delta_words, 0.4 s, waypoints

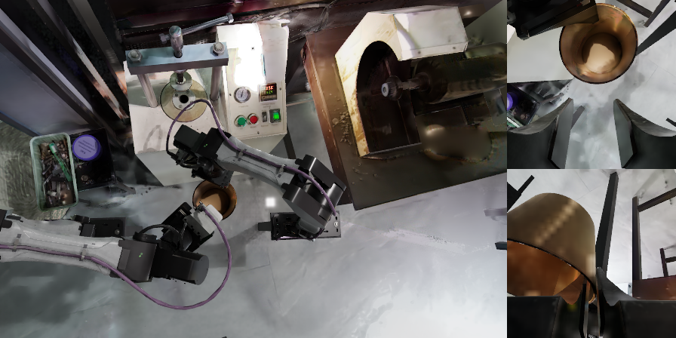R 56 988 125, -1 98 -18, 40 17 90, 7. L -25 897 20, 47 68 57, 71 10 -70, 45. Camera 1027, 14 98 17, 99 -14 0

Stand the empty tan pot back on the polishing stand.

R right 111 up 28 away 32 tipaway 2 cw 22 tipleft 3 close 7 L left 133 down 5 away 79 tipaway 2 ccw 29 tipleft 4 open 17
